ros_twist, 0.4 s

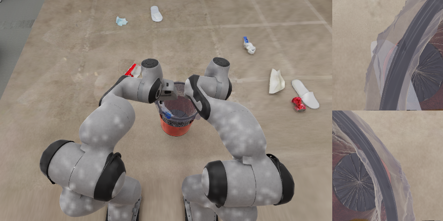R 421 -197 358, -1 13 -99, 0 -99 -13, 47. L 422 24 349, 0 -10 -100, 0 -100 10, 9. Camera -140 -13 1188, 52 0 -85, 1 -100 1

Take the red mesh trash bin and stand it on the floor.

right_twist: {linear: {x: 0.000, y: 0.002, z: -0.013}, angular: {x: 0.00, y: 0.00, z: 0.00}}
right_gripper: {position: 0.046}
left_twist: {linear: {x: 0.003, y: -0.002, z: 0.002}, angular: {x: 0.00, y: 0.00, z: 0.00}}
left_gripper: {position: 0.000}
